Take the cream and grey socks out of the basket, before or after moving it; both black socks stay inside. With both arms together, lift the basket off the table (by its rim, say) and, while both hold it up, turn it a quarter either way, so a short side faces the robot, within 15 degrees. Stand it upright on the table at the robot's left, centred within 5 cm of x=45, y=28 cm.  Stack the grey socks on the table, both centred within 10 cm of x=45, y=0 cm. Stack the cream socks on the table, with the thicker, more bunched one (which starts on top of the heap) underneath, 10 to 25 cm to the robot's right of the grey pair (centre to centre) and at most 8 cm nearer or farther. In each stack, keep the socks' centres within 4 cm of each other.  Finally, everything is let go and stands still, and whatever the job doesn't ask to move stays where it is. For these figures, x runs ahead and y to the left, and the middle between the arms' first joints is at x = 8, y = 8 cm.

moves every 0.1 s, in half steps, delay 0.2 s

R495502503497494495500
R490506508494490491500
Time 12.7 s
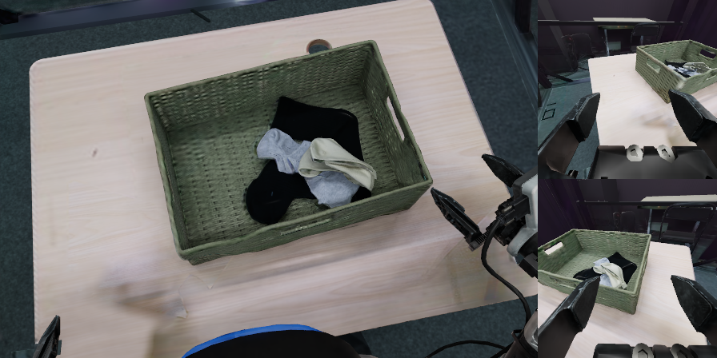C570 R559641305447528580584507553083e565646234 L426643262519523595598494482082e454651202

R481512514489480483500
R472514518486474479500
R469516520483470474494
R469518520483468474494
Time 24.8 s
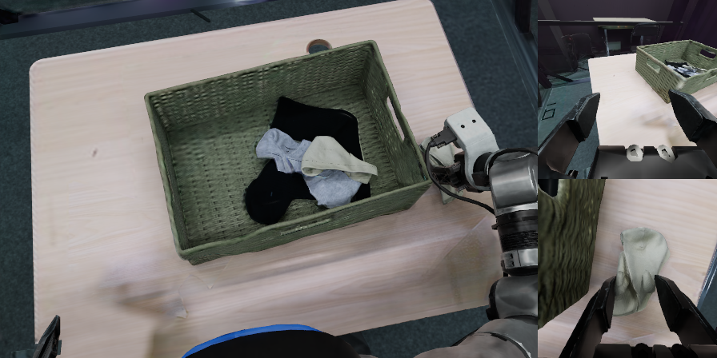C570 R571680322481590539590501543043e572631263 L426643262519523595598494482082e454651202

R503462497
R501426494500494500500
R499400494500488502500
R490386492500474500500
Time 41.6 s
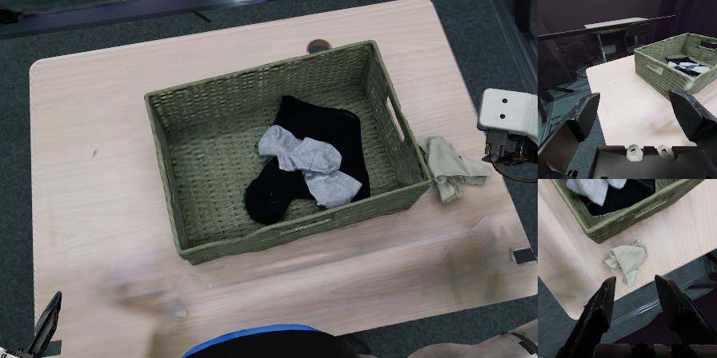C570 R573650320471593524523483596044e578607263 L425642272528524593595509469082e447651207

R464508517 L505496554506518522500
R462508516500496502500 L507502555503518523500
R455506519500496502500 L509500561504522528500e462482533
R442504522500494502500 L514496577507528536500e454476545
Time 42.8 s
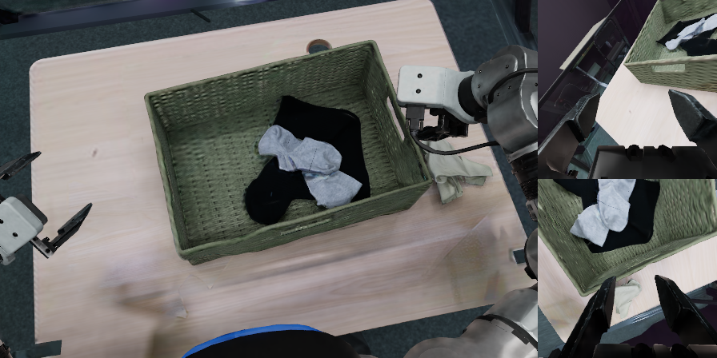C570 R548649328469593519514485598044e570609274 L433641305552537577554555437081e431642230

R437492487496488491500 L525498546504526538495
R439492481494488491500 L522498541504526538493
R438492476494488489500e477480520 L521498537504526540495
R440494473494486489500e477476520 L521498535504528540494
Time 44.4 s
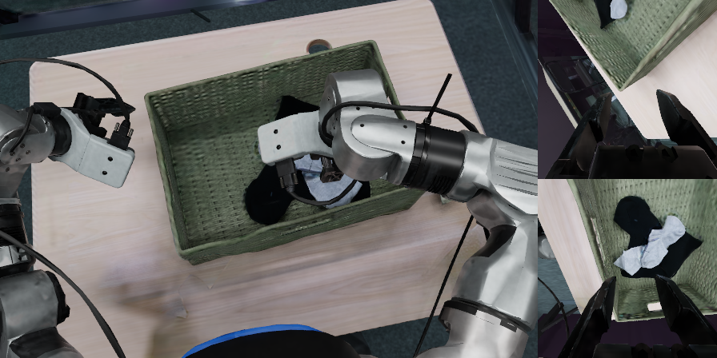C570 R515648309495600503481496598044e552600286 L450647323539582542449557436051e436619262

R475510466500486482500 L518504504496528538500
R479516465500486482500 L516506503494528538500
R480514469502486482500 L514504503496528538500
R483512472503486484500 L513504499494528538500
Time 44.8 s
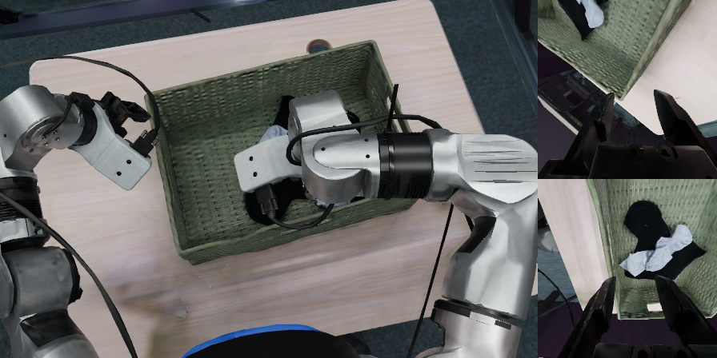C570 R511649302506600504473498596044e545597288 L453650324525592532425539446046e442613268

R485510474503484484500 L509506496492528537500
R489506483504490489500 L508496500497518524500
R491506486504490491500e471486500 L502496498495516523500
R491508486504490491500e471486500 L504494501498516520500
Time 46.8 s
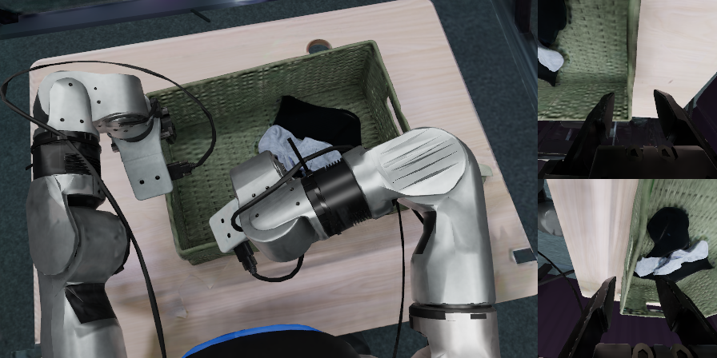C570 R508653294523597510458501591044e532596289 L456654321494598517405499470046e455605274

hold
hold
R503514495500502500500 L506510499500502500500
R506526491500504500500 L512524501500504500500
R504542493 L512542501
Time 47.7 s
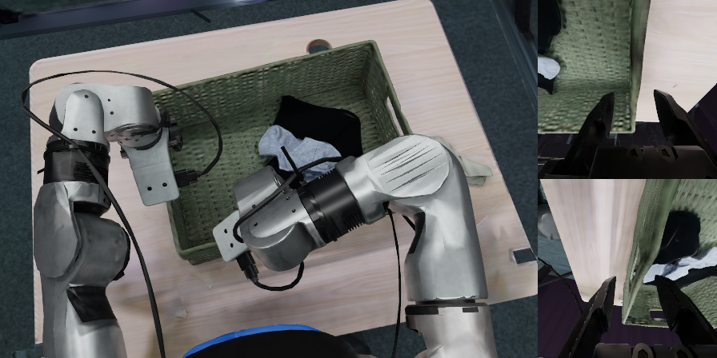C570 R508663292523597509459501591044e531603289 L457663320494598517404499472046e453611274

R498516508503500503460 L498520502502500502460
R498500508503500503470 L500504500500500500468
R500500498500500500489 L498502500500498500488
R500500500500500500489 L498502500500498498491
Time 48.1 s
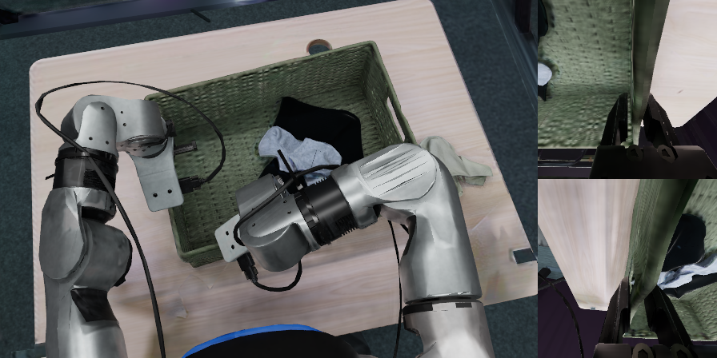C570 R508667293523597510461500592012e531607289 L457667320493598517404498473011e453614273

R498500500500498500489 L500502502500498498491
L500502500500498498491
R500490500 L498492500
R500480500 L500482502
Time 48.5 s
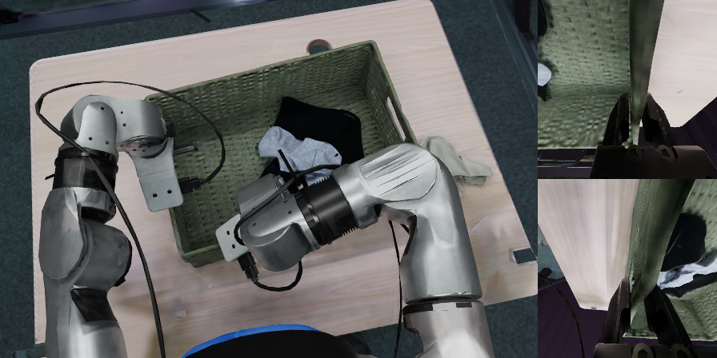C570 R508667293523597510461500592012e531607289 L457667320494598517404499473011e453614273

R498462500 L500462502
R498448500 L499446504
R497442497 L501438504
R497444497 L501440504
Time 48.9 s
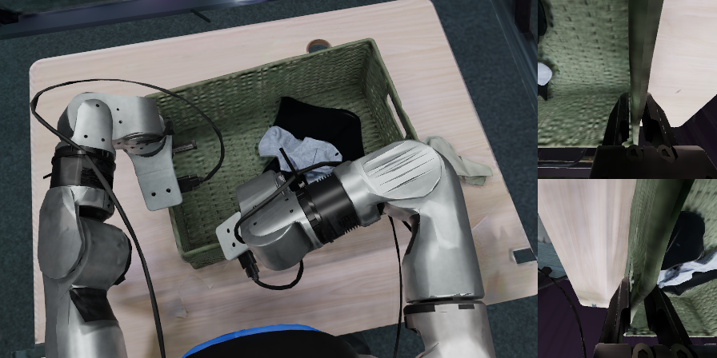C570 R509661293524597510461500592012e532603289 L457662320494598517404499473011e453611274

R497464495 L500460502
R497482495 L500478502
R497494495 L502490502
R498496498 L501490504
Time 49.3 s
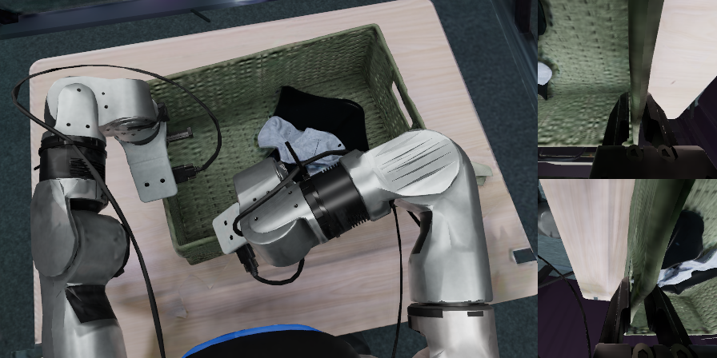C570 R509656293524597510461500592012e532598289 L457657320493598516404498472011e454608274

R498496498 L501490506
R498496498 L501492506
L499492504
L499494504
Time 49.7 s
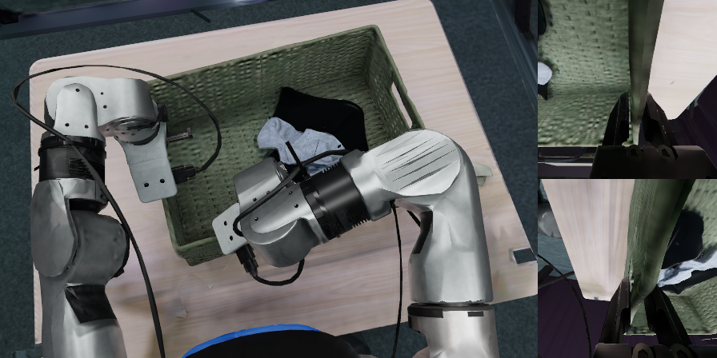C570 R509655293524597511461499592012e532598289 L457657320494598517404498472011e454608274

L500494502
L500496502
L499496504
L499496504
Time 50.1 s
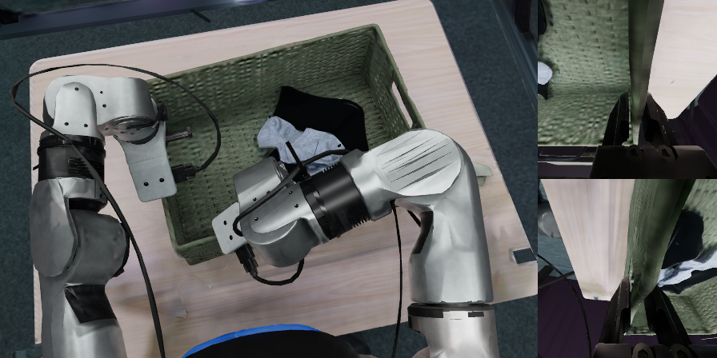C570 R509655293524597511461499592012e532597289 L457656320494598517404498472011e454608274

L500496502
hold
L500496502
hold
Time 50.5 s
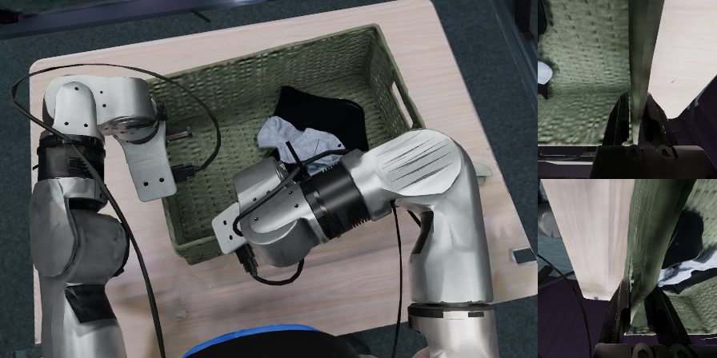C570 R508655293523597511461499592012e532597289 L457656320494598517404498472011e454608274

hold
hold
R493500505498492500490 L487500493500492500491
R488500510498486500490 L473500484500484500491
R482502517498480500490 L464496478502476498490
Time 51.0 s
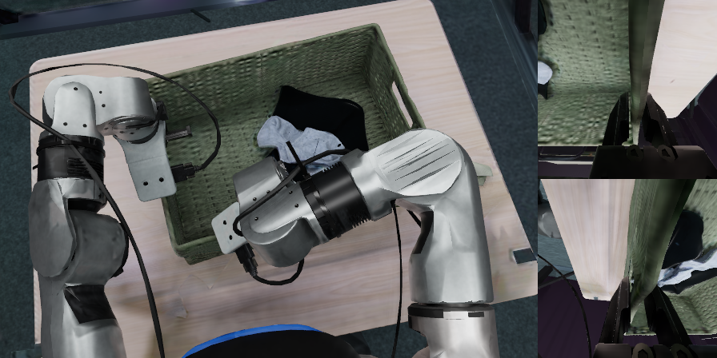C570 R508655293523597511459500591013e532597289 L456657320494598517404499471011e451611272

R479500520500478500490 L460492475502474500490
R479500524502474500490 L457490470502470500490
R478500526502474500490 L458492465502468500490
R479502524500472498490 L460496457500466498490
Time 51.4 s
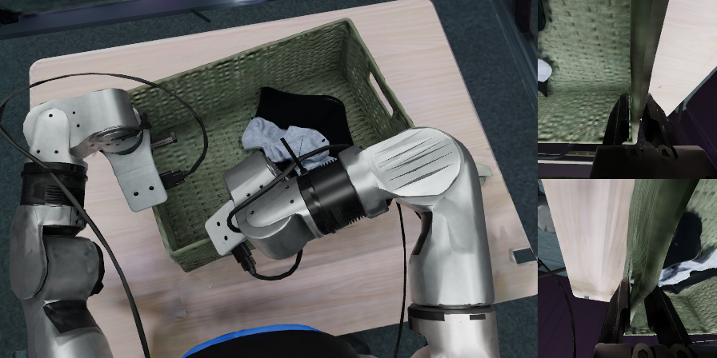C570 R504655296521597513448500585013e531595288 L450656316491598517409499458011e443615268

R479504522498472498490 L463500453498466498490
R478502526500470498490 L465500452498466498490
R478502528500470498490 L465498452500464498490
R475502529503468497490 L468498448500462498490
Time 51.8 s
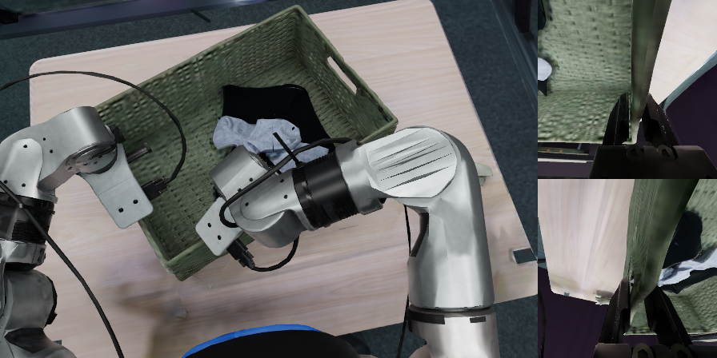C570 R500655299517597516433500574013e530593288 L442656308487598514419497441011e433615259

R473500529502468498490 L470496447502460498490
R471500531502466498490 L475496446502460498490
R469498530504466499490 L477494446502460498490
R467496530504466499490 L481494447505460497490
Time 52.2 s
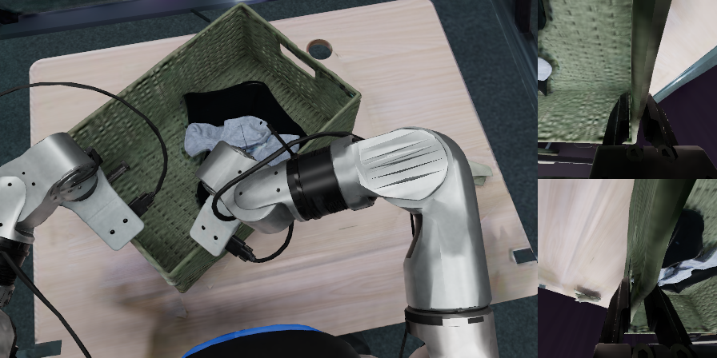C570 R494656302514597518419501558012e528593288 L436656297483598509435496424011e426613250

R467496530504466501490 L485494446505460497490
R463496529504466501490 L489494447505460497491e486470450
R463496529505468503490 L490492451506460499490e489464455
R462496527506468501490 L494496450506460499490
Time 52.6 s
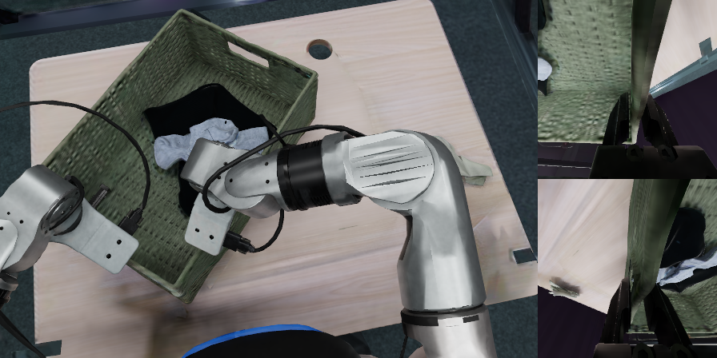C570 R487656305510597520407502536012e525594287 L432656285481598504457495410011e422609240

R462498523506470501490 L498500451507462497490
R459498522503470503490 L499498455506464499490
R459496518503470503491 L501496457506466499490
R459496518503472503491 L502496462506468499490
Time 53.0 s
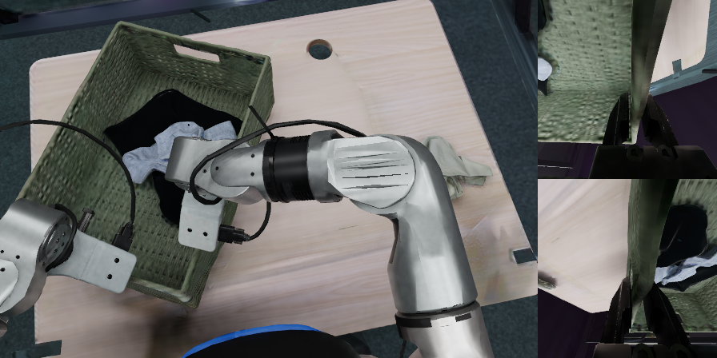C570 R481656306506597522402502517010e521595287 L432656274481598499479494402011e421605233

R458496514503472505491 L500496463508468500490
R458498514503474505491 L501498467508472502490
R461502512503476505491 L502500472508474502490
R463508511503480505491 L501508476508476502490
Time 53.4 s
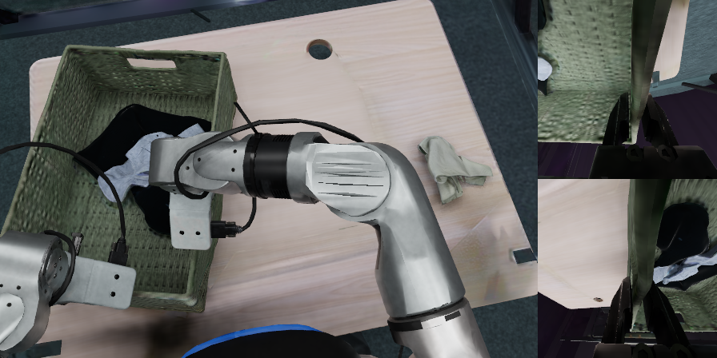C570 R475656306503597523400503501010e517597285 L432656266481598495497494400011e421603228

R465514509503482505491 L501516478508478502490
R476526509503490505492 L500526492508488502490
R487532512503498507492 L497532505508496502490
R495528513503502507492 L497528516510502502490
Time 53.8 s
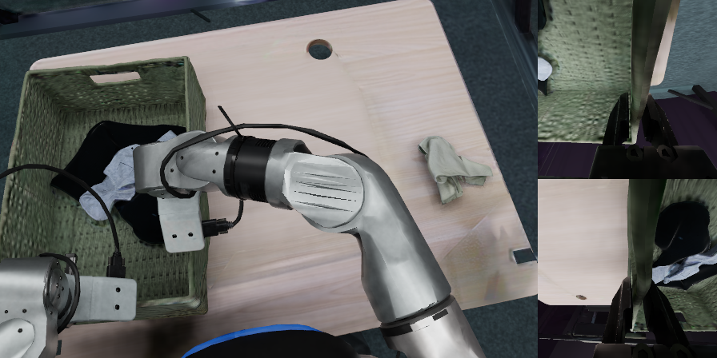C570 R470659306500597523401503488010e513600284 L433659260482598492511494401011e421602226

R498526510 L497526514507502504490
R496522509 L496522509505502503490
R496520507 L496520509
R495516505 L494516507
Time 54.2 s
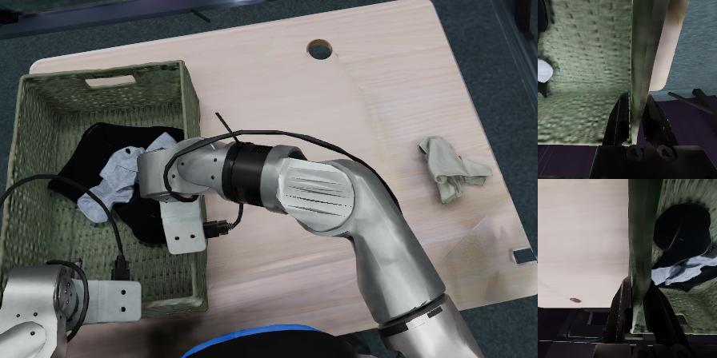C570 R470664307499597524401501488009e512603284 L433663261482598495512497401011e421604227

R497512505 L497514505
R495510505 L497514505
R495512505 L497516503
R495514503 L497516503
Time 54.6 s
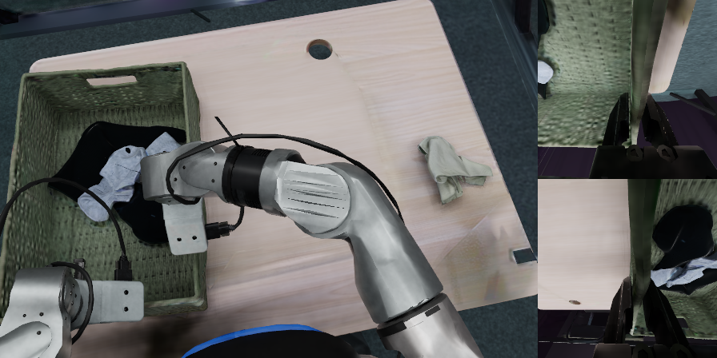C570 R470666307499597525401502488009e512604284 L433665261481598496511498401011e421605228

R495514503 L498514502
R496512501 L500510502
R496510501 L498508502
R496508501 L498506502
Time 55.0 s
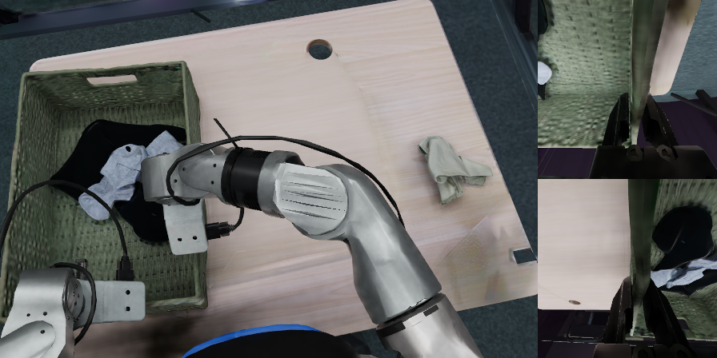C570 R470666307499597525401502488009e512605283 L433666262481598496511498401011e421606228

R496508501 L498504502
R496508501 L498504500
R496508499 L500504500
R496506499
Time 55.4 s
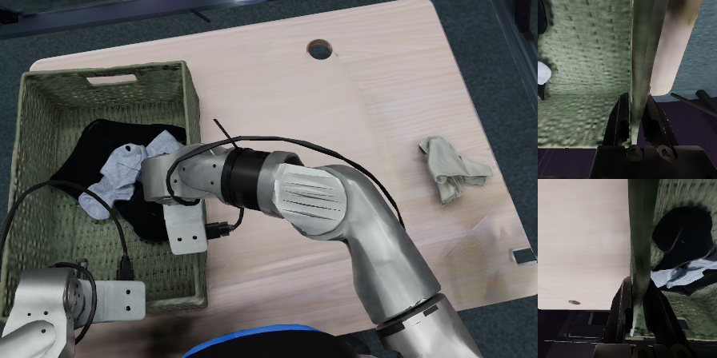C570 R470667307498597525401501488009e512605283 L433667262481598496511498401011e421606229

R498506502
R498504500
R498504500
R498504500
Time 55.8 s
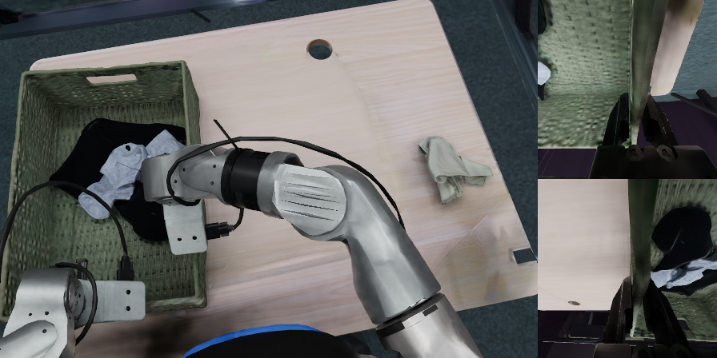C570 R470667307498597525401501489009e512605283 L433667262481598497511499401011e421606229

R498504500
R498504500498502502532 L500500500500502500531
R498504500498502502532 L500500500500502500531
R503500503500502498525 L500500498498500500524
R506494511504504499506 L498502498498498500506
R504494509
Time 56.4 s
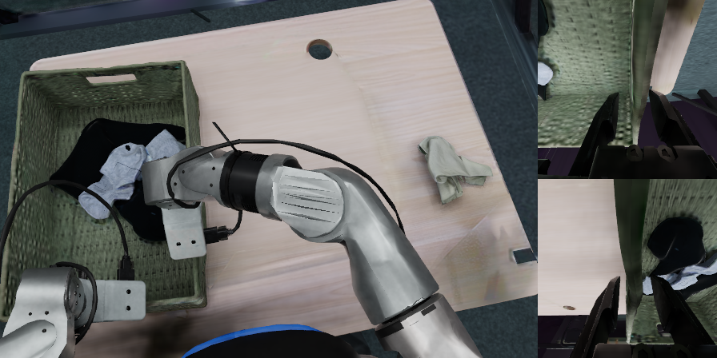C570 R469668306496597523401499487039e511606283 L433667262481598497510499401040e421606229

R505496507
R503496505 L501502496
R502486502 L501488496
R500474498 L500472500
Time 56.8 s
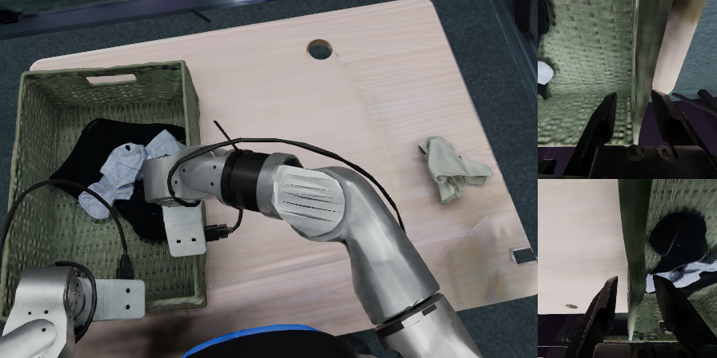C570 R469667307497597524401500488040e512605283 L433667262481598497511499401040e421606228

R501452494 L499446504
R501438488 L501430506
R505426485 L500424510500502500520
R510424480 L499426512500502500520
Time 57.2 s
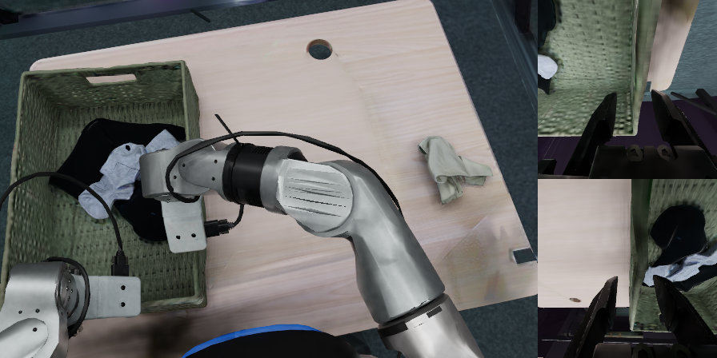C570 R470660307498597526401501489040e513601284 L432659263480598497511499401040e421603227

R506450481 L498452510500502500512
R499480484 L497478503
R496500489 L500496500
R495500495
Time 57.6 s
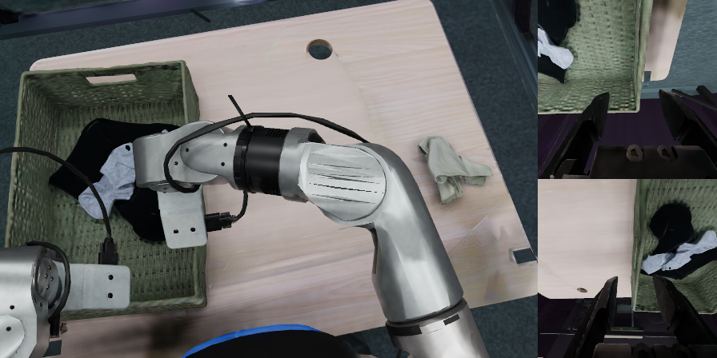C570 R472651306498597525401501489040e516594284 L432651265480598497509499400059e422600226

R495500495 L498498502
R497500497 L498498502
R497500495
hold
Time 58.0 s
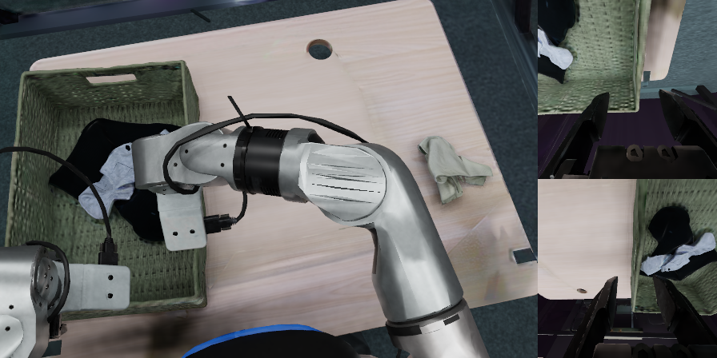C570 R471651305497597525401500488040e516594284 L432650265480598497509499400059e422600226

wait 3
R503500503498502500500e502502500
R513498507496508501500e509500504
R527496516491516502500e521500509
R544494526489526506500e536498512
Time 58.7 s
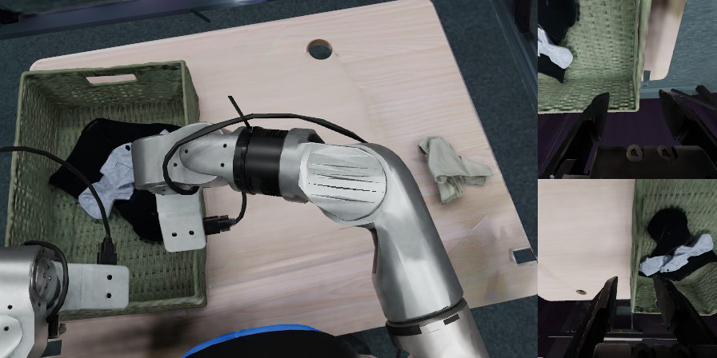C570 R472651306497597523400499491040e519594285 L432650264480598497510499400059e422600226

R557494529484532509500e548498514
R569492531479540510500e560498515
R582494530475546511500e567498512
R590494527473550513500e576500508
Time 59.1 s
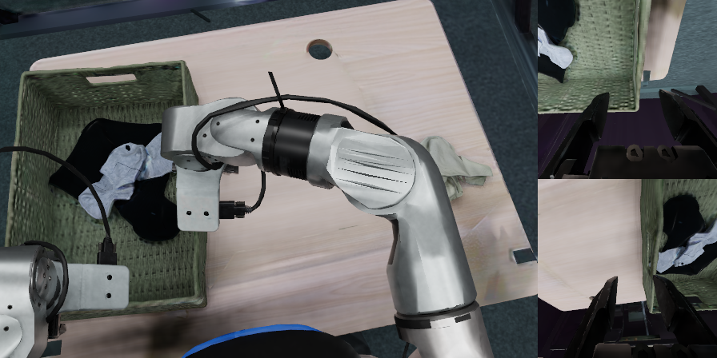C570 R481650311497599515401495509040e526594287 L432650264480598497510499400059e422600226

R600492521470554516500e585500502
R607492515470558518500e591500495
R609488509469560520500e595500486
R610488501469560522500e593500477
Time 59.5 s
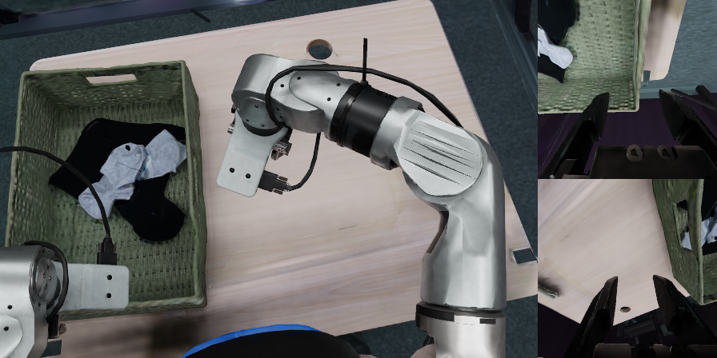C570 R500648316490600501410491544040e540594287 L432650264480598497510499400059e422600226

R610488493470562524500e591500466
R608482484472562525500e589498456
R605484475472560525500e583498448
R598482472476558526500e574498442
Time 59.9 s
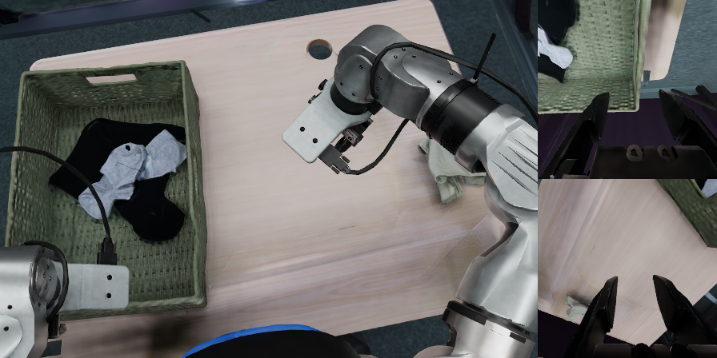C570 R521646317476597491437491577040e557594282 L432650264480598497510499400059e422600226

R591478468480556526500e566496438
R585478465482554525500e557496434
R573476463484548525500e546494436
R565474465487544524500e538494439
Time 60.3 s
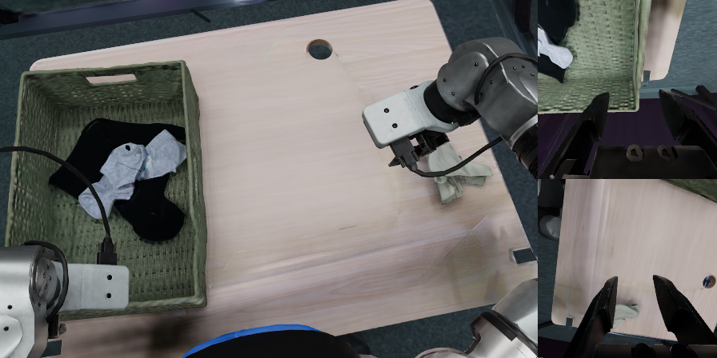C570 R542642311457590492474496596040e571593270 L432650264480598497510499400059e422600226

R554476467490538520500e529494443
R546480469492534517500e521494449
R534478477497528516500e515492456
R523484480497520512500e511494468
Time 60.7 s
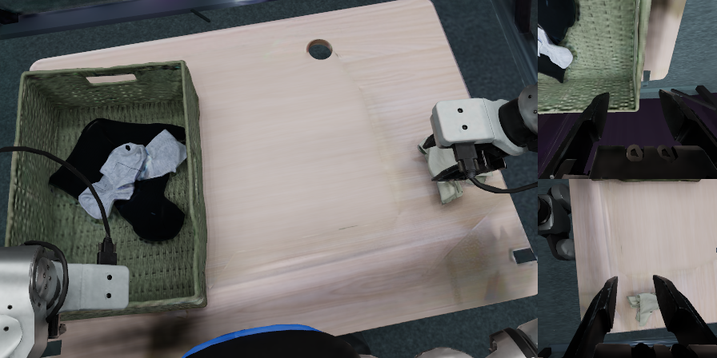C570 R552639306447585498496499600040e576592261 L432650264480598497510499400059e422600226

R513492486496512507500e506498481
R506500491497506503500e502500492
R501502496
hold
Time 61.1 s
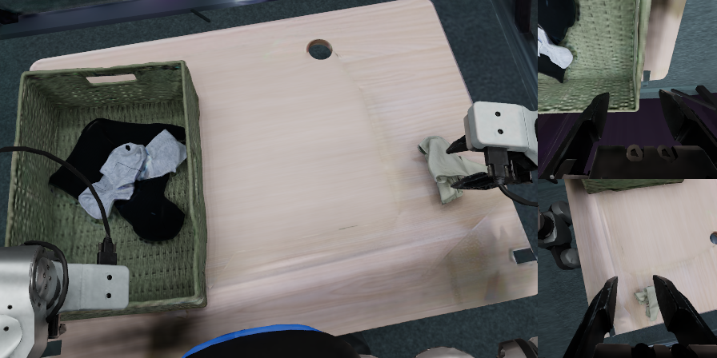C570 R555637304443582503505500600040e578591257 L432650264480598497510499400059e422600226

hold
hold
L499500504500498498500e500502502
L500502510501494494500e499504506
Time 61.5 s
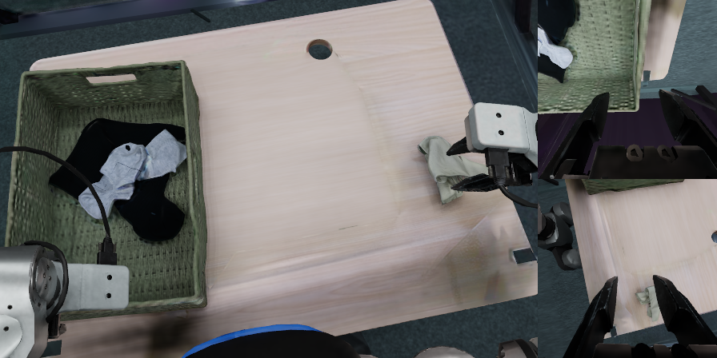C570 R555637304443582503505501600040e578591256 L432650264480598497510499400059e422600226

L499504522503490488500e497506512
L501508535506488483500e498510520
L500512547507482479500e497514524
L501516553507478475500e498516528
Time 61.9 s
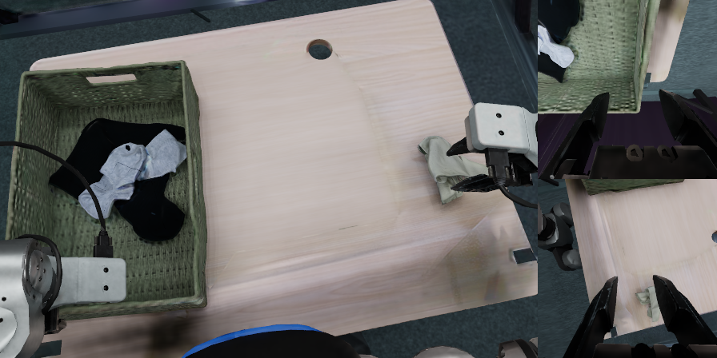C570 R555637304443582503506501600040e578591256 L432651268488599497516499401059e421602228

L499516561510474471500e499518533
L496516567511470468500e500518531
L497514573515468466500e501518535
L496512577516464465500e502518537
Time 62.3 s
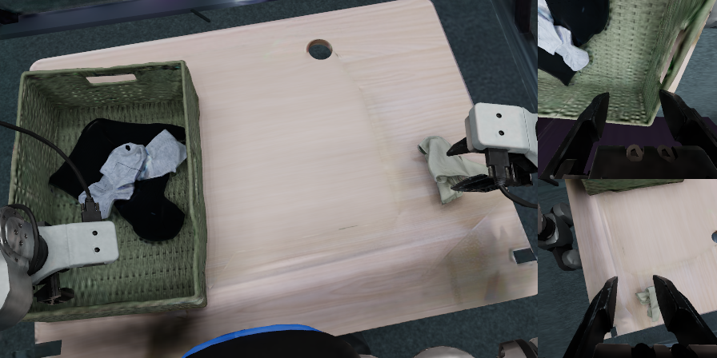C570 R555637304443582503506501600040e578591256 L432654277502600501530500404059e421604233

L495510579518464465500e504518538
L495506581517464467500e506518538
L492504578519464469500e509516537
L490502574518464471500e509514533
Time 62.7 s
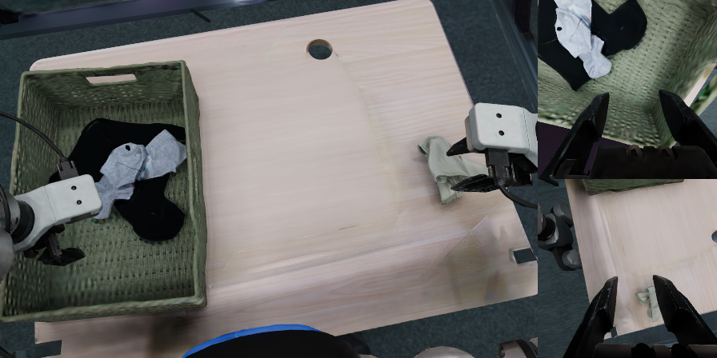C570 R555637304443582503506501600040e578591256 L431657290521597512550500413059e422608239

L490500565518466475500e508512528
L491498560517470477500e509512526
L492496549514476483500e508508522
L493494541513482486500e506506518
